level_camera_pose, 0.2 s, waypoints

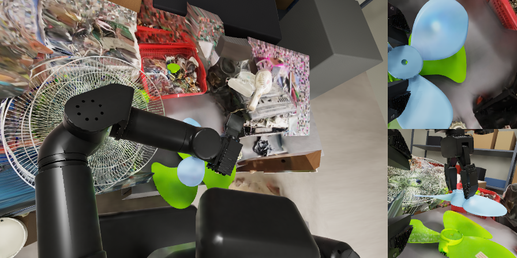R 342 733 6, -48 17 86, 26 97 -4, 68. L 315 756 204, 11 95 29, 94 -1 -35, 54. Camera 923, 33 88 33, 94 -35 0
R586683252452517586526597496068 L579689301511595529594499465054

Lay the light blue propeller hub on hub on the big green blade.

L580698298511595530594499467040
